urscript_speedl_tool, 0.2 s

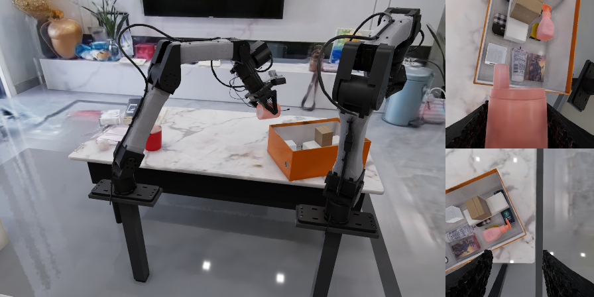R 463 322 910, 10 89 45, 98 -1 -21, 54. L 161 414 1002, 55 83 -14, 35 -37 -86, 53. Camera 602, 0 49 87, 100 0 0

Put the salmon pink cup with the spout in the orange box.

speedl(in_tool([0.000, 0.000, 0.000, 0.00, 0.00, 0.00]), a=5) # right
rq_move(109) # right
speedl(in_tool([0.053, 0.080, 0.062, -0.11, 0.01, 0.05]), a=5) # left
rq_move(167) # left
